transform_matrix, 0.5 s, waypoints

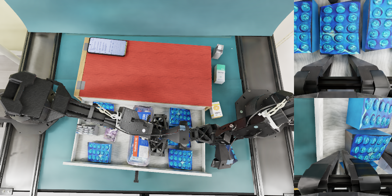R -97 -189 27, -3 44 -90, -7 90 44, 0. L -101 -69 27, -2 -36 -93, -100 7 -1, 28. Camera -163 5 806, 28 0 -96, 2 -100 1
right matrix: -0.997 -0.068 -0.028 -0.097 -0.074 0.896 0.438 -0.189 -0.005 0.439 -0.898 0.027; gripper: 0.000
left matrix: -0.068 -0.997 -0.020 -0.101 -0.930 0.071 -0.360 -0.069 0.361 -0.005 -0.933 0.027; gripper: 0.028

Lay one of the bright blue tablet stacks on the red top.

right matrix: -0.998 -0.060 -0.032 -0.097 -0.068 0.897 0.436 -0.172 0.002 0.437 -0.899 0.028
left matrix: -0.062 -0.998 -0.019 -0.100 -0.931 0.064 -0.360 -0.080 0.361 -0.004 -0.933 0.028
